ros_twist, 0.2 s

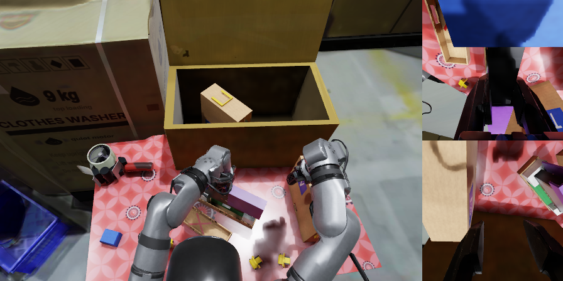R 316 -242 222, 12 12 -99, -28 96 8, 48. L 316 -42 150, -8 -16 -98, 88 -47 0, 22. Camera 3 0 899, 55 1 -83, 0 -100 0

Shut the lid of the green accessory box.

right_twist: {linear: {x: 0.000, y: 0.000, z: 0.000}, angular: {x: 0.00, y: 0.00, z: 0.00}}
right_gripper: {position: 0.049}
left_twist: {linear: {x: 0.000, y: 0.000, z: -0.024}, angular: {x: 0.00, y: 0.00, z: 0.00}}
left_gripper: {position: 0.000}
